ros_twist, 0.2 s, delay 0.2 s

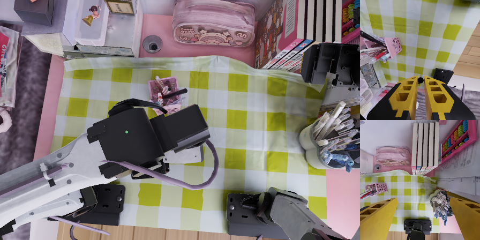R 272 -272 319, 47 2 -88, 1 -100 -2, 94. L 112 53 194, 9 1 -100, -99 -15 -9, 9. Camera 49 -8 801, 21 2 -98, 7 -100 0

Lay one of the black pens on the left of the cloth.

right_twist: {linear: {x: 0.000, y: 0.000, z: 0.000}, angular: {x: 0.00, y: 0.00, z: 0.00}}
right_gripper: {position: 0.094}
left_twist: {linear: {x: -0.033, y: 0.060, z: -0.106}, angular: {x: 0.40, y: 0.16, z: -0.17}}
left_gripper: {position: 0.002}
